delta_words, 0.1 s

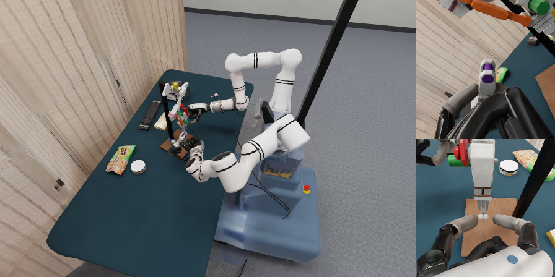R -111 905 881, -52 50 -69, -81 -2 59, 20, tips 14 96 117, 4 118 149, -8 77 94, -25 82 78, -43 76 77. L -138 860 717, -91 10 39, 33 76 56, 16, tips 17 97 113, 44 112 139, 34 76 79, 51 74 70, 61 81 51. Camera 1053, 0 76 64, 100 0 0

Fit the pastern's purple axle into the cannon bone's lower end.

R right 0 tipaway 0 open 9t500500500i500499500l500500500 L left 10 down 17 away 9 tipnear 2 tipleft 1 close 16t500500500i500499500m500500500
